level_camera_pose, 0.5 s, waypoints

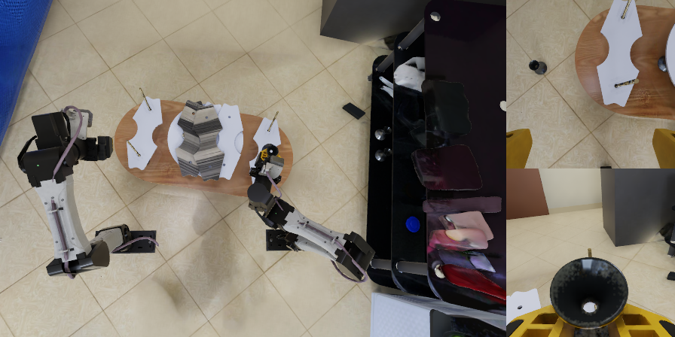R 177 965 291, 25 8 97, 96 8 -25, 19. L -357 900 285, 1 87 49, 100 -1 -2, 80. Camera 1370, 12 96 24, 99 -12 0
R544741323525508597596508475019 L411725321501587549600499498080

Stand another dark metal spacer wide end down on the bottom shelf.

R585752334562513577576511436000
